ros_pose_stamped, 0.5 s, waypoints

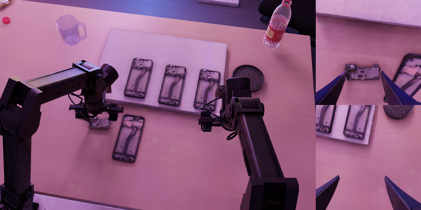R 328 -242 129, 39 8 -92, 18 -98 -1, 86. L 332 159 17, -2 0 -100, 9 -100 0, 65. Camera -227 -137 1066, 53 9 -84, 17 -99 0
right_pose: {position: {x: 0.3278, y: -0.2419, z: 0.1288}, orientation: {x: -0.975, y: -0.085, z: -0.204, w: 0.024}}
right_gripper: {position: 0.0862}
left_pose: {position: {x: 0.3318, y: 0.1595, z: 0.0170}, orientation: {x: -0.999, y: -0.045, z: 0.008, w: 0.001}}
left_gripper: {position: 0.0653}

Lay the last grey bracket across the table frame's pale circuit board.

right_pose: {position: {x: 0.3275, y: -0.2420, z: 0.1287}, orientation: {x: -0.975, y: -0.085, z: -0.204, w: 0.024}}
right_gripper: {position: 0.0875}
left_pose: {position: {x: 0.3319, y: 0.1599, z: 0.0377}, orientation: {x: -0.999, y: -0.045, z: 0.005, w: -0.001}}
left_gripper: {position: 0.0551}
